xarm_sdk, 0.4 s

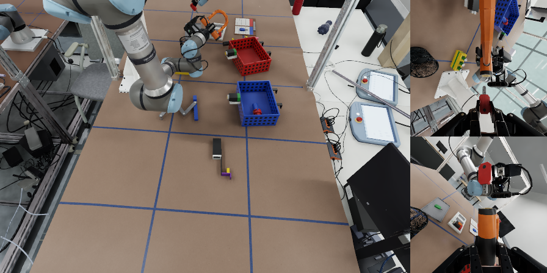R 377 189 238, 32 94 -15, 65 -10 76, 35. L 279 239 336, -31 -85 -42, 45 -52 72, 25. Camera 416 -1124 1014, -3 58 -82, 100 6 1
right.set_servo_cartesian([377.1, 188.8, 238.3, 101.3, -39.4, 154.0])
right.set_gripper_position(342)
left.set_servo_cartesian([278.5, 238.7, 336.4, 120.1, 33.4, -2.4])
left.set_gripper_position(245)

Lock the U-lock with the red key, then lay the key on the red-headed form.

right.set_servo_cartesian([378.6, 191.6, 239.0, 100.7, -38.8, 154.5])
right.set_gripper_position(0)
left.set_servo_cartesian([278.3, 238.4, 336.2, 120.1, 33.4, -2.4])
left.set_gripper_position(3)
